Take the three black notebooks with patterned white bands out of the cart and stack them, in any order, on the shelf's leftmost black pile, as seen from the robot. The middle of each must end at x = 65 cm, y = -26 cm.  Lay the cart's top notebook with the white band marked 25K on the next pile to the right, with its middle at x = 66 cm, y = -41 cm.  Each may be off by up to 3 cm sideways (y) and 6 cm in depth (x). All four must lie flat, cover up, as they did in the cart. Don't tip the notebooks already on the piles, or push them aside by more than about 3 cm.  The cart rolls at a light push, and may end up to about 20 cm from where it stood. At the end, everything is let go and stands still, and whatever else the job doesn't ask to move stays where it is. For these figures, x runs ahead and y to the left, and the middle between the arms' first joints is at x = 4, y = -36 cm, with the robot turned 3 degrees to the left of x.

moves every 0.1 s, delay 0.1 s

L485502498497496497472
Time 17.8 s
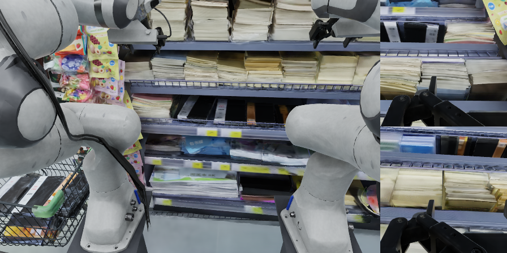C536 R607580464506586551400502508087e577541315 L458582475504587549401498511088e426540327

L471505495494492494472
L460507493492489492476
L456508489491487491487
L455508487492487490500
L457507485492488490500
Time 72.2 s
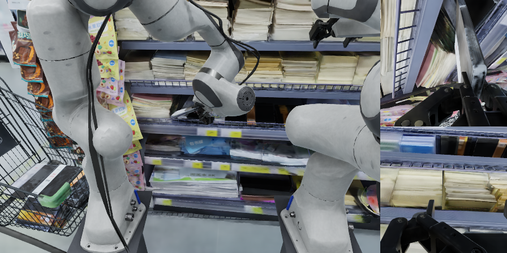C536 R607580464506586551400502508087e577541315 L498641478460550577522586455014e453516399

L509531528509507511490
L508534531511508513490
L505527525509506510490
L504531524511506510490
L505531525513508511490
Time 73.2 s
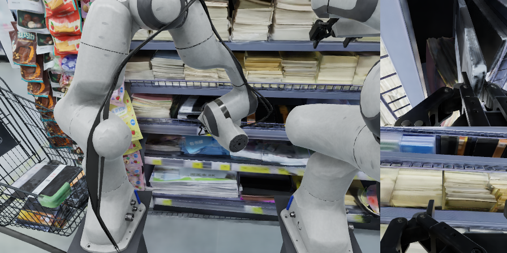C536 R607580464506586551400502508087e577541315 L505657499469522592495597475014e474534424

L498521534505497499490
L498518528504497500490
L497515523503497500490
L496513519503497500490
L494511515503498500490
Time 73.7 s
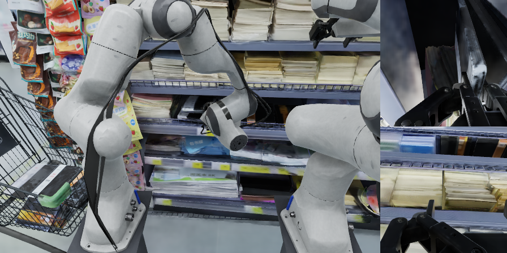C536 R607580464506586551400502508087e577541315 L507661510468518593496598479014e478541430

L493511513
L492511511
L492511511
L492512511
L492512510
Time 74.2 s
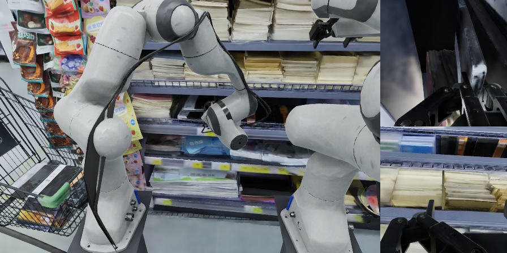C536 R607580464506586551400502508087e577541315 L508662514469517593496598481014e479543432

L491511507
L490511504
L490510503
L490510502
L490510502
L490510502
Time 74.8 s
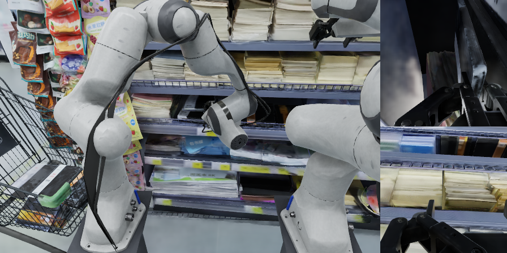C536 R607580464506586551400502508087e577541315 L507663515468516593496598482014e479544433

L492508501
L494506500
L497505499
L498504499
L498504499
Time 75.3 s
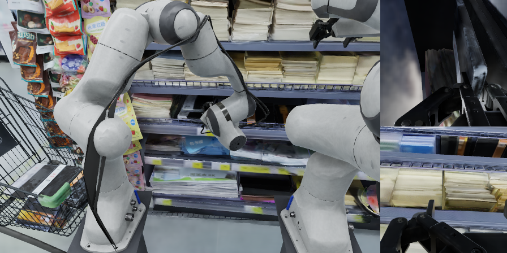C536 R607580464506586551400502508087e577541315 L506664516467515593496598482014e480545433

L498504499
L498504499
L498504499
L498504499
L498504499
L498504499
L498504499
L498504499
L498503499499499500515
L499503499499499500515
L499503499499499500514
L500505498499500500506
L501508497
